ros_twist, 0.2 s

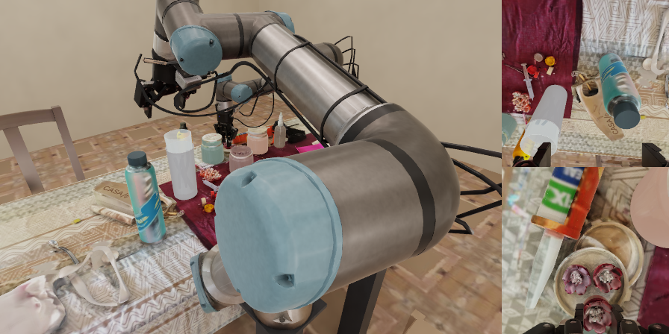R 746 -137 56, -1 0 -100, -98 -17 1, 29. L 371 314 425, 47 -1 -88, -3 100 -2, 87. Camera -324 626 688, 66 -56 -50, -65 -76 0

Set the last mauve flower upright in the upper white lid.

right_twist: {linear: {x: 0.001, y: -0.001, z: -0.011}, angular: {x: 0.00, y: 0.00, z: 0.00}}
right_gripper: {position: 0.000}
left_twist: {linear: {x: 0.000, y: 0.000, z: 0.000}, angular: {x: 0.00, y: 0.00, z: 0.00}}
left_gripper: {position: 0.088}
